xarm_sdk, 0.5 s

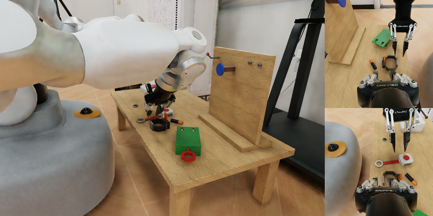R 390 -133 284, 0 65 -76, 100 1 0, 27. L 444 -44 317, 10 -61 -78, -99 -11 -4, 32. Camera 162 -740 559, 37 85 -36, 92 -40 0
right.set_servo_cartesian([390.0, -133.0, 284.5, 179.8, -40.5, 90.8])
right.set_gripper_position(229)
left.set_servo_cartesian([443.8, -44.4, 317.2, -177.2, -38.4, -85.3])
left.set_gripper_position(272)

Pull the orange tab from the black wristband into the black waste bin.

right.set_servo_cartesian([390.5, -134.4, 282.0, 180.2, -40.2, 90.4])
right.set_gripper_position(216)
left.set_servo_cartesian([444.6, -73.0, 298.2, -179.9, -35.1, -89.6])
left.set_gripper_position(221)
